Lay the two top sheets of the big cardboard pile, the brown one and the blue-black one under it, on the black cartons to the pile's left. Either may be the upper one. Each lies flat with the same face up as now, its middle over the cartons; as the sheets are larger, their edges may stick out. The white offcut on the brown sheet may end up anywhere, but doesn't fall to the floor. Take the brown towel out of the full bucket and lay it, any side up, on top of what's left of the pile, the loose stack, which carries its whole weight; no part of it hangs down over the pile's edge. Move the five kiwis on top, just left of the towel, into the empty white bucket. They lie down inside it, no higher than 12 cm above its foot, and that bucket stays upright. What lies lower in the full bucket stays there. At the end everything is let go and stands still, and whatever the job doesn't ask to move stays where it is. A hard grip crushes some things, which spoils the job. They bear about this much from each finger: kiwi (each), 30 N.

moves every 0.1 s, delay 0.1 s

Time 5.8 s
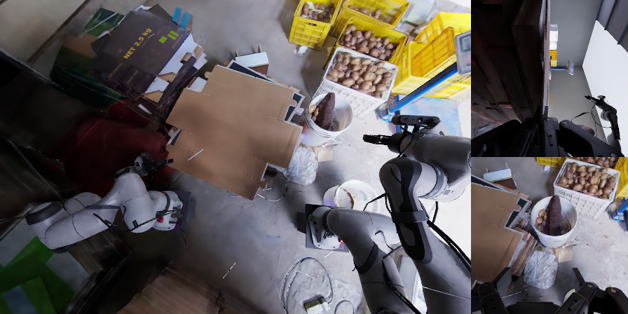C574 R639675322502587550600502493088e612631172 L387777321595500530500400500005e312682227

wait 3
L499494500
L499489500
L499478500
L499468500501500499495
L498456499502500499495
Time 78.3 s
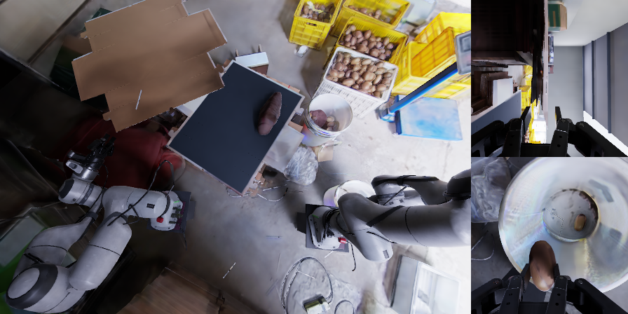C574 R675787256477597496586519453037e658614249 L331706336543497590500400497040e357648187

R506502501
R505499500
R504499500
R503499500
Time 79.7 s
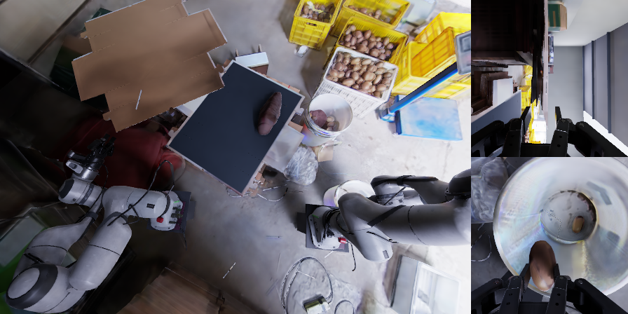C574 R677788257478597496587518454037e660615249 L331706336543497590500400497040e357648187

R494515493502501504500
R493536490503501505500
R494556489503500506500
R497574493502499505500
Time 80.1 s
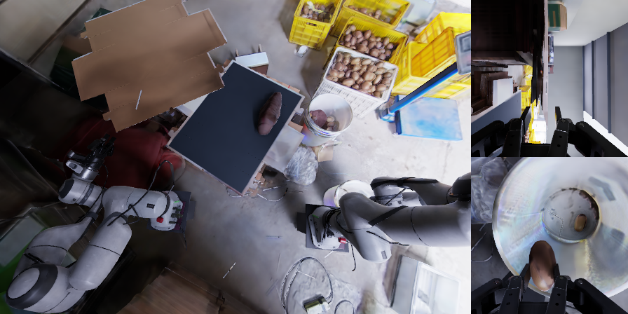C574 R675792255476597498585520452037e667621248 L331706336543497590500400497040e357648187

R499586497502498504500
R500594500501498503500
R500596501501498503500
R500597501501498502500
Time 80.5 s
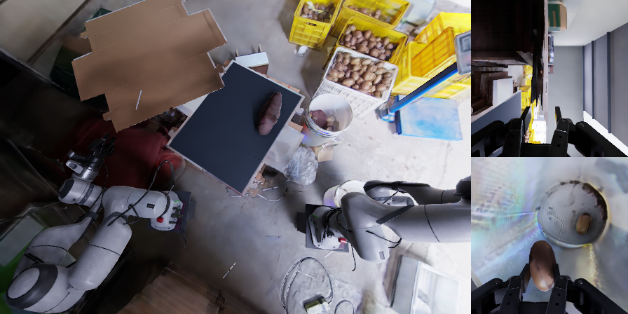C574 R675812254474596499585523452037e684640249 L331706336543497590500400497040e357648187

R501596499501497502500
R502588497501497501500
R502580494
R503569492
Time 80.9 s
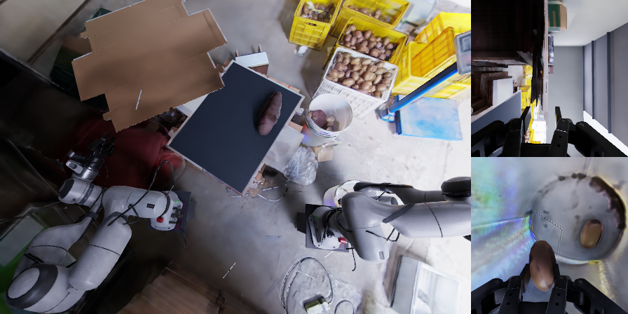C574 R674832256472596500584524452037e695661250 L331706336543497590500400497040e357648187

R503560491
R502549490499497500500
R502540490499497500500
R501529490499497500500
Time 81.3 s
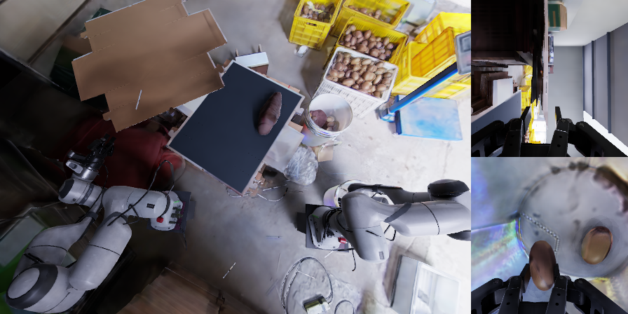C574 R674848256472596501584525451037e698676250 L331706336543497590500400497040e357648187

R501520490499496500500
R501513490499496500500
R500509489499496500500
R500508489499496500500
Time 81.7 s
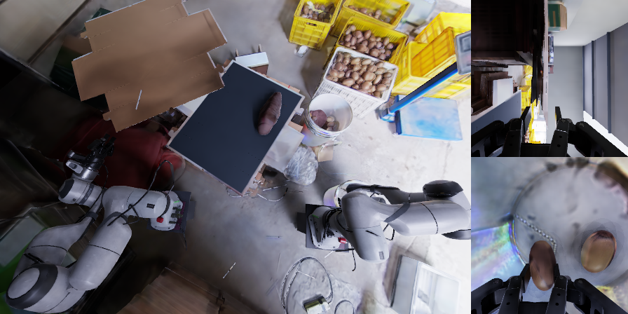C574 R675851257472596501584525451037e698681250 L331706336543497590500400497040e357648187

R499508489499496500500
R498507490499497500500
R498506493
R499504497
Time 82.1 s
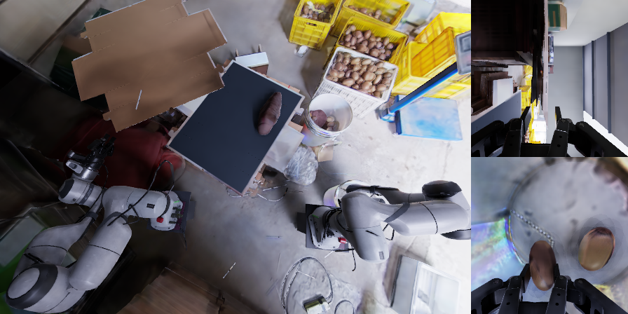C574 R675852254472596500585525453037e698682250 L331706336543497590500400497040e357648187

hold
hold
R501498501
R500498501
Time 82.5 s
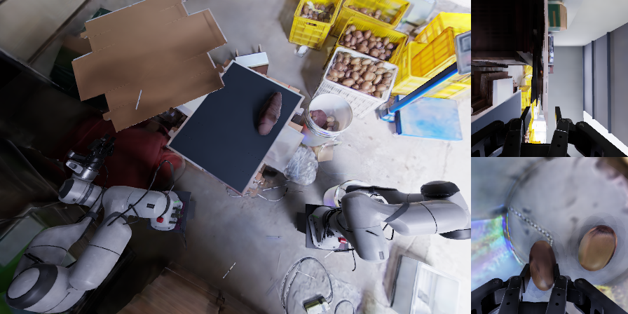C574 R675853254472596500585524454037e698683250 L331706336543497590500400497040e357648187

R500498501
R500498500
R500498500
R500498500
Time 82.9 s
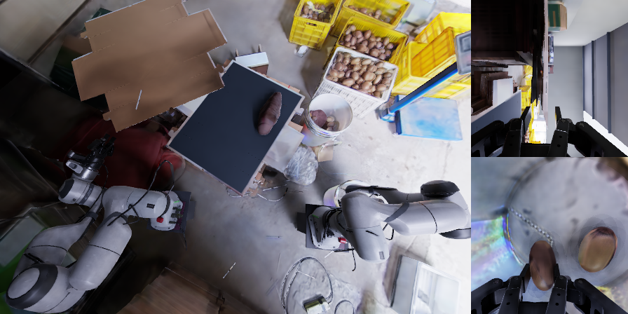C574 R675853254472596499586524454037e698683250 L331706336543497590500400497040e357648187

R500498500
R500498500
R500498500499501500509
R500498500499501500509
R500498500499501500507
R500498500
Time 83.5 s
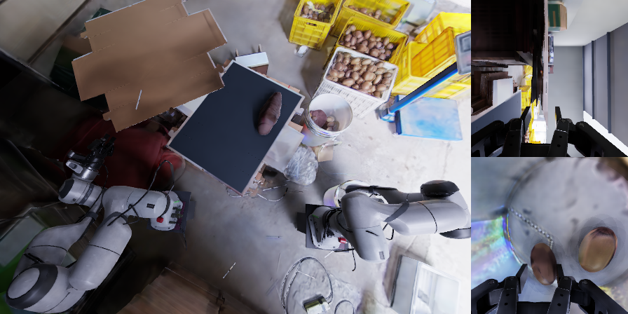C574 R675853254473596499586524454046e698683250 L331706336543497590500400497040e357648187

R500498499
R499498499
R499499499
R498499499
